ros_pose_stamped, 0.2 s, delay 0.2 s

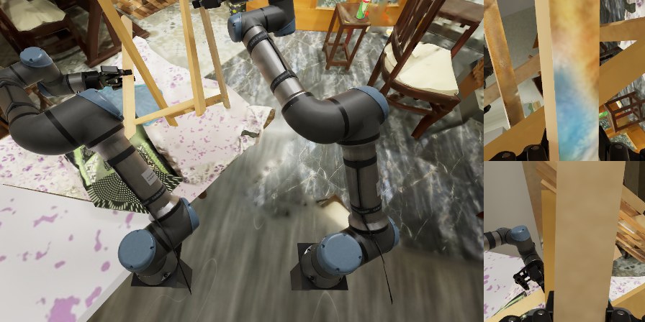R 719 140 579, 9 96 -28, 98 -13 -13, 43. L 657 447 327, 30 -95 -7, 30 16 -94, 45. Camera -169 -28 1008, 53 2 -85, 2 -100 -1
right_pose: {position: {x: 0.7190, y: 0.1404, z: 0.5791}, orientation: {x: -0.627, y: -0.498, z: -0.414, w: 0.433}}
right_gripper: {position: 0.0430}
left_pose: {position: {x: 0.6575, y: 0.4467, z: 0.3272}, orientation: {x: 0.012, y: 0.730, z: -0.648, w: 0.218}}
left_gripper: {position: 0.0450}

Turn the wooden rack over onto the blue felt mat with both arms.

right_pose: {position: {x: 0.7119, y: 0.1435, z: 0.5809}, orientation: {x: -0.573, y: -0.536, z: -0.458, w: 0.418}}
right_gripper: {position: 0.0024}
left_pose: {position: {x: 0.6753, y: 0.4696, z: 0.3492}, orientation: {x: 0.061, y: 0.742, z: -0.605, w: 0.282}}
left_gripper: {position: 0.0044}
